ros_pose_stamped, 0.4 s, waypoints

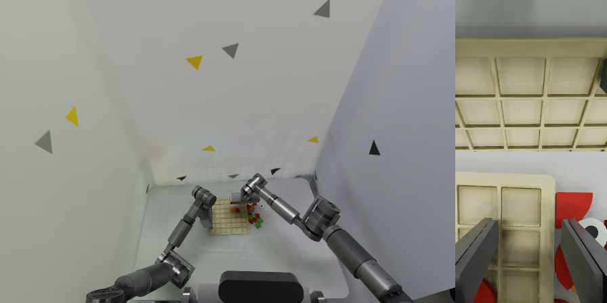R 618 3 32, 34 2 -94, 10 -99 1, 35. L 511 177 18, 2 -14 -99, 100 10 0, 80. Camera -55 51 1262, 64 3 -76, 4 -100 -1
right_pose: {position: {x: 0.6179, y: 0.0026, z: 0.0316}, orientation: {x: -0.984, y: -0.053, z: -0.173, w: 0.002}}
right_gripper: {position: 0.0349}
left_pose: {position: {x: 0.5112, y: 0.1771, z: 0.0182}, orientation: {x: 0.669, y: 0.740, z: -0.046, w: 0.052}}
left_gripper: {position: 0.0799}

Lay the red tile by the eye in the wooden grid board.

right_pose: {position: {x: 0.6320, y: -0.0503, z: 0.0310}, orientation: {x: -0.962, y: 0.183, z: -0.198, w: -0.042}}
right_gripper: {position: 0.0347}
left_gripper: {position: 0.0800}
